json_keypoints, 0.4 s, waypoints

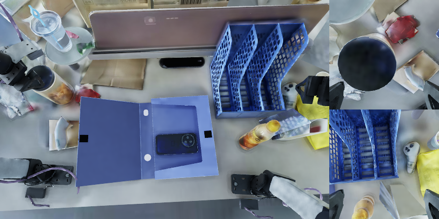R 277 -448 311, 48 -1 -88, -1 -100 1, 90. L 311 395 231, 13 -13 -98, -62 -78 2, 89. Camera 65 -41 778, 27 1 -96, 5 -100 1
{"right": {"points": [219.2, -446.3, 416.4, 277.5, -393.1, 310.7, 276.3, -502.7, 311.7]}, "left": {"points": [295.8, 410.3, 349.4, 277.1, 352.7, 232.4, 345.0, 437.6, 230.3]}}

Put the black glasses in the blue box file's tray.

{"right": {"points": [219.2, -446.3, 416.4, 277.5, -393.0, 310.8, 276.3, -502.6, 311.7]}, "left": {"points": [334.3, 557.9, 320.5, 322.8, 493.8, 205.8, 381.4, 586.3, 200.6]}}
